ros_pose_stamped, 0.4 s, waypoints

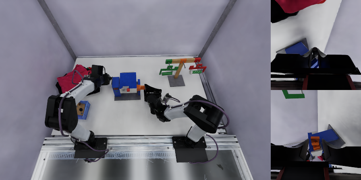R 332 -53 126, 97 3 -25, -25 6 -97, 50. L 425 214 125, 66 3 -75, 75 2 66, 18. Camera -114 14 860, 51 1 -86, -1 -100 -2
right_pose: {position: {x: 0.3325, y: -0.0531, z: 0.1262}, orientation: {x: -0.549, y: 0.568, z: -0.413, w: 0.452}}
right_gripper: {position: 0.0496}
left_pose: {position: {x: 0.4249, y: 0.2142, z: 0.1249}, orientation: {x: 0.652, y: 0.670, z: 0.258, w: 0.244}}
left_gripper: {position: 0.0179}

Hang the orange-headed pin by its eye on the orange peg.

right_pose: {position: {x: 0.3325, y: -0.0536, z: 0.1261}, orientation: {x: -0.549, y: 0.569, z: -0.414, w: 0.451}}
right_gripper: {position: 0.0457}
left_gripper: {position: 0.0000}
